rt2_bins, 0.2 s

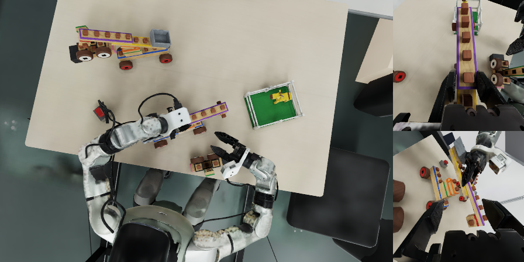R 304 -107 184, 27 94 -21, 55 2 83, 71. L 347 -3 179, 39 -58 -71, -83 -55 0, 31. Camera 268 -50 935, 7 1 -100, 25 -97 0

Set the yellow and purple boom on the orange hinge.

0 128 128 128 128 128 128 30 127 124 124 129 128 126 255
